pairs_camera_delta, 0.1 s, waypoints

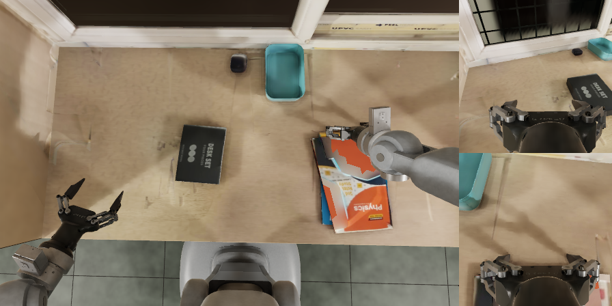R 352 -87 911, -1 -30 95, 99 -10 -2, 102. L -311 78 726, 25 -70 67, 96 29 -5, 102. Camera 905, -4 -12 -99

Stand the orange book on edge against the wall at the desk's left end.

R: position x=+2 y=+8 z=-7 rotation rx=-0.8 ry=+0.1 rz=-0.1
